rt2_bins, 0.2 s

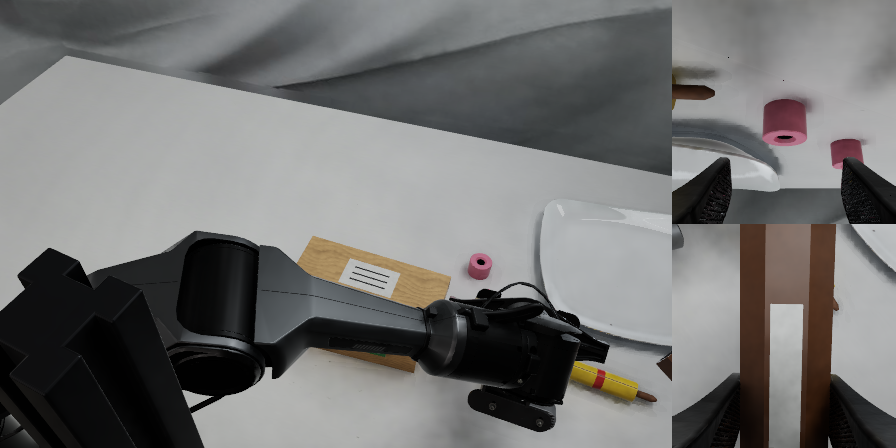R 218 -357 145, 28 36 -89, 79 -62 0, 42. L 337 -164 57, 70 -3 -71, 4 100 0, 58. Camera -100 -86 616, 66 23 -72, 32 -95 0

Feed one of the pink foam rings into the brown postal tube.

0 128 128 128 128 128 128 176 130 129 127 128 128 128 104
